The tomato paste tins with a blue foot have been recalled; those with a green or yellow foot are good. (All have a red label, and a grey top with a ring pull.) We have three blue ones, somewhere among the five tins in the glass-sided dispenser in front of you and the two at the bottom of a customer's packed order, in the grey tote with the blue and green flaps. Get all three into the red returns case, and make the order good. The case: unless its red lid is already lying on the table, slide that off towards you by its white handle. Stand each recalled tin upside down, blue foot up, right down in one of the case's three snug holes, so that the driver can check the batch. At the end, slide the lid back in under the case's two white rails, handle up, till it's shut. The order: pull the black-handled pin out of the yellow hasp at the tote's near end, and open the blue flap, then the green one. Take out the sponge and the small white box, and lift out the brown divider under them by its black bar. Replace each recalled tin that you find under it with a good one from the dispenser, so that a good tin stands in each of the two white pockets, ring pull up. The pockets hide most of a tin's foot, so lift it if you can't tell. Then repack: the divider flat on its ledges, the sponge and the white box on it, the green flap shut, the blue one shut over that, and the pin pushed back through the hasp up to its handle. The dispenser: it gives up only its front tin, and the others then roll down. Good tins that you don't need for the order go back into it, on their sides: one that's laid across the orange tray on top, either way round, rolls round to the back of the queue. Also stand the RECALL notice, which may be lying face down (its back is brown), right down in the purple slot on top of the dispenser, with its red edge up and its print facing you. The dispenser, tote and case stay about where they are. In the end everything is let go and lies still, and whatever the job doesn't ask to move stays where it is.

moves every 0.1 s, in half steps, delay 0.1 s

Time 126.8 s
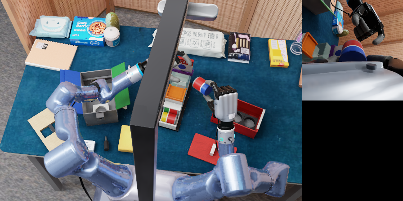C561 R549788421435523572502405532045e600794338 L526782437571495430557446562058e427767403

R541542507469506478490 L502506498
R543542507467506480490 L501506496
R541544505467506480490 L501506496
R541544505467506478490 L503506496
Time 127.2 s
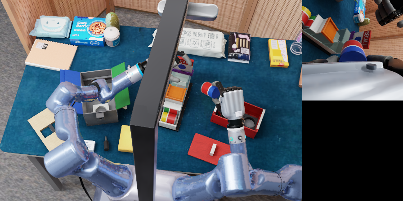C561 R558796423443548567490415552045e610783332 L526782437571495430557446562058e427767403

R541542507467506478490e534436494 L503506496
R543542507467506478490e528436499 L501506496
R539542507469506480490 L501506496
R539540505469506480490 L503506496
